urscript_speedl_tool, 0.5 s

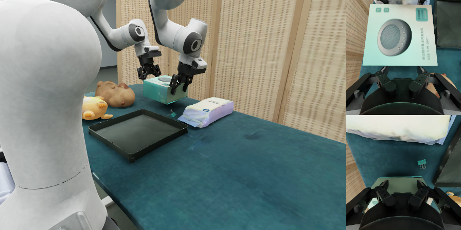R 28 271 959, -25 95 17, -64 -3 -77, 85. L -111 259 1080, 25 94 -21, -65 0 -76, 85. Camera 364, 0 38 92, 100 0 0

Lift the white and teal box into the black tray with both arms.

speedl(in_tool([0.037, 0.092, -0.024, 0.00, 0.00, 0.02]), a=5) # right
rq_move(0) # right
speedl(in_tool([0.060, 0.101, 0.007, -0.01, 0.00, 0.03]), a=5) # left
rq_move(1) # left
